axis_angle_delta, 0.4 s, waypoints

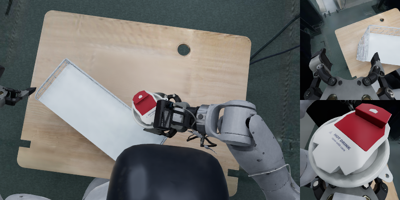R 291 42 360, 2 91 -42, 100 -3 0, 87. L 353 441 291, 74 -31 -59, -38 -92 1, 121. Camera 174 21 1346, 15 2 -99, 14 -99 0

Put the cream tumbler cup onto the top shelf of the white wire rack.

right position: -6.3 6.8 -2.0; rotation: 0.01 0.01 1.00 9.7; gripper: 4.7
